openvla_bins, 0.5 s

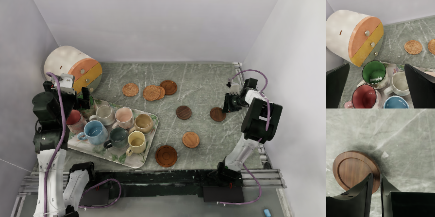R 350 7 1088, -32 9 94, 94 -9 33, 11. L -345 -73 760, 3 -77 64, 98 16 14, 92. Camera 958, 4 -51 -86

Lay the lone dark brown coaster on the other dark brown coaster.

128 128 128 128 128 128 0 128 128 128 128 128 128 254
